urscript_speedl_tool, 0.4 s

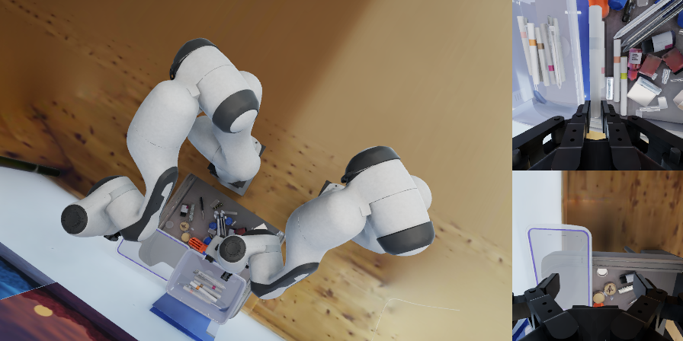R -420 1034 -3, 0 100 0, 50 0 87, 85. L -78 1121 -167, -5 96 -27, 51 26 82, 13. Camera 1259, 0 99 16, 100 0 0

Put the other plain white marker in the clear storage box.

speedl(in_tool([0.000, 0.000, 0.000, 0.00, 0.00, 0.00]), a=5) # right
rq_move(0) # right
speedl(in_tool([0.003, -0.067, 0.015, -0.08, 0.05, -0.01]), a=5) # left
rq_move(254) # left
